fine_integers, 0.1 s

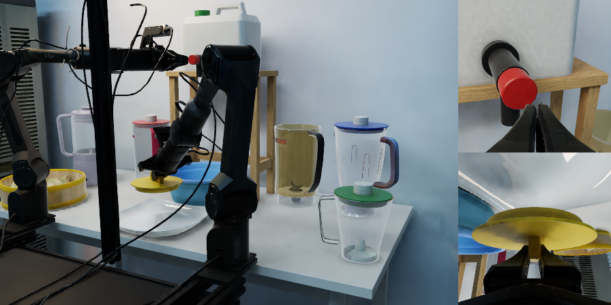R 181 25 129, 39 69 -61, -87 50 0, 12. L 311 17 435, 94 -34 0, -34 -94 0, 0. Camera -817 -725 421, 87 46 -18, 47 -88 -1
18052,2464,12909,-11450,19841,5670,1172,31097,1671,43484,20364,-3559,20320,0

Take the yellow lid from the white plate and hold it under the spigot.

21389,2444,16148,-10805,20038,5396,0,31099,1664,43457,20355,-3547,20311,0
